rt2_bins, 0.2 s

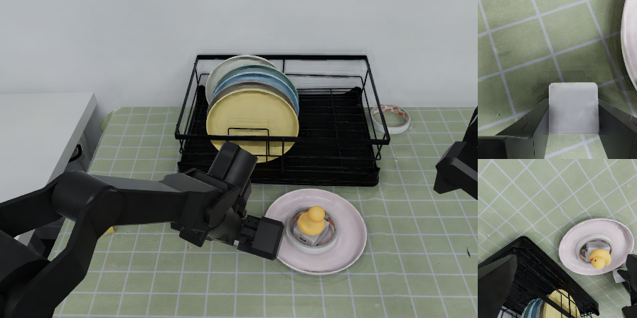R 369 -260 215, 19 20 -96, -73 68 0, 86. L 414 51 18, 41 -18 -90, -40 -92 0, 28. Camera 1 33 630, 70 1 -71, -4 -100 -4

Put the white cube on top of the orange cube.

0 128 128 128 128 128 128 0 127 132 146 128 128 130 191
